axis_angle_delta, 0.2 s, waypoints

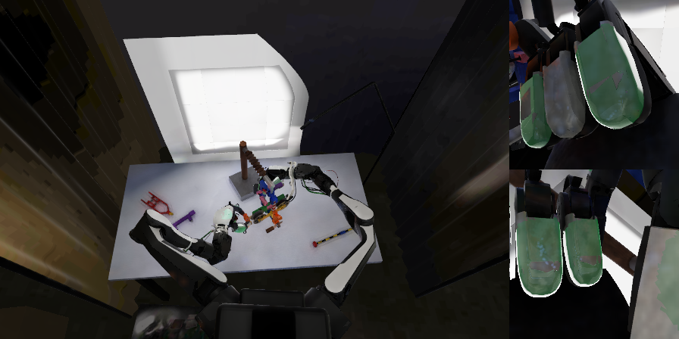R 464 28 183, -44 88 15, -76 -46 46, 17, tips 45 98 72, 49 54 77, 24 79 11, 36 79 -5, 51 78 -21. L 340 102 144, 40 -82 -40, 90 43 2, 36, tips 20 -107 68, 22 -43 71, 16 -78 7, 32 -76 -5, 50 -74 -17. Camera -192 45 1306, 56 2 -83, 3 -100 0

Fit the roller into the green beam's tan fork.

right position: 0.0 0.0 0.0; rotation: -0.56 -0.53 -0.64 0.1; gripper: 0.0; thumb: 0.0 0.0 0.0; index: 0.0 0.0 0.0
left position: 0.4 -0.7 -0.5; rotation: -0.35 0.14 0.93 3.8; gripper: 1.7; thumb: 0.0 0.0 0.0
